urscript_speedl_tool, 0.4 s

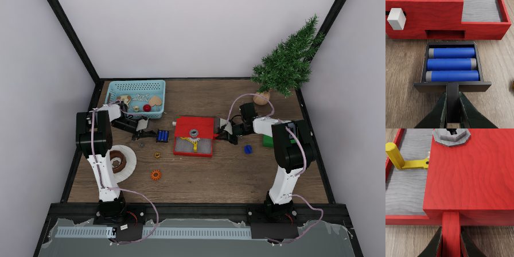R 97 899 506, -78 62 9, 9 -3 100, 14. L -210 907 524, 80 60 -5, -8 2 -100, 10. Camera 952, -2 85 52, 100 2 0

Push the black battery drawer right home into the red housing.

speedl(in_tool([-0.002, 0.000, 0.001, 0.00, 0.01, 0.00]), a=5) # right
rq_move(255) # right
speedl(in_tool([0.020, -0.002, 0.006, 0.02, -0.18, 0.00]), a=5) # left
rq_move(240) # left
